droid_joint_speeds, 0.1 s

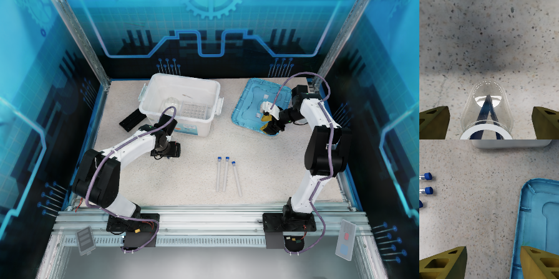R joints -5 109 84 -59 -43 -81, 383 -226 132, 15 68 -72, 98 -20 1, 40. L joints -25 89 55 -43 -4 -22, 282 188 63, 23 -2 -97, -4 -100 1, 64. Camera -165 2 959, 50 0 -87, 0 -100 0

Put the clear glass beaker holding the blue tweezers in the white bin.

[0.00, 0.00, 0.00, 0.00, 0.00, 0.00, 0.57, 0.00, -0.01, -0.01, 0.02, -0.01, 0.00, 0.38]
